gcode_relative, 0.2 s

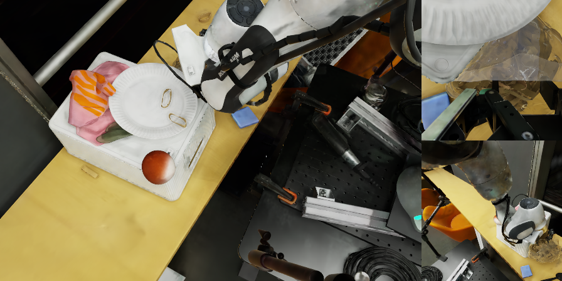R 610 -76 175, 34 -18 -92, 67 -65 37, 52. Camera 333 414 945, 19 -36 -91, -88 -47 0

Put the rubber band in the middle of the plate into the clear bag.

G91 G1 X0.3 Y0.2 Z0.2 A0.0 B0.0 C0.0 S52.4
